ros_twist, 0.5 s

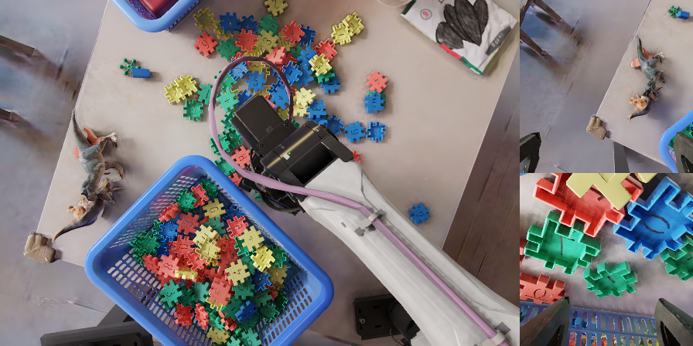R 279 -65 37, -29 17 -94, -57 -82 2, 55. L 271 352 314, 48 1 -88, -1 -100 -1, 90. Camera 350 -29 550, -7 -5 -100, -12 -99 6

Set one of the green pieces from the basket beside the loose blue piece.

right_twist: {linear: {x: -0.007, y: 0.002, z: -0.018}, angular: {x: 0.00, y: 0.00, z: 0.00}}
right_gripper: {position: 0.056}
left_twist: {linear: {x: 0.000, y: 0.000, z: 0.000}, angular: {x: 0.00, y: 0.00, z: 0.00}}
left_gripper: {position: 0.090}
